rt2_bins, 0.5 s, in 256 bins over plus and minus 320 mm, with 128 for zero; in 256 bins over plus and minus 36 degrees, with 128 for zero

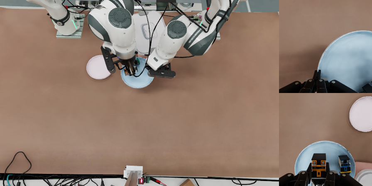R 491 -28 310, -1 2 -100, -94 -34 1, 29. L 467 105 234, 0 -13 -99, -3 -99 13, 3. Camera 869 26 1056, -33 0 -94, -1 100 0

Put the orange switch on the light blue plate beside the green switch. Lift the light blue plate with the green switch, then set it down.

0 128 128 128 128 128 128 255 128 128 128 128 128 128 255
